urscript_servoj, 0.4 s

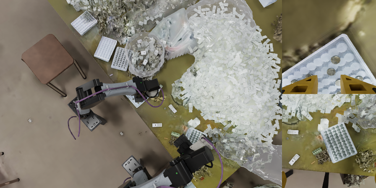R joints -13 76 99 -83 -7 -11, 276 -272 321, 51 1 -86, 1 -100 -1, 93. L joints -26 106 69 -50 0 11, 303 84 35, 5 -1 -100, -60 -80 -2, 20. Camera 136 -95 1357, 13 14 -98, 73 -69 0
servoj([-0.2209, 1.3305, 1.7220, -1.4408, -0.1228, -0.1953]) # right
rq_move(0) # right
servoj([-0.4526, 1.8581, 1.2029, -0.8678, -0.0083, 0.1852]) # left
rq_move(199) # left

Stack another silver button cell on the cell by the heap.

servoj([-0.4590, 1.9207, 1.2028, -0.8678, -0.0067, 0.1770]) # left
rq_move(201) # left
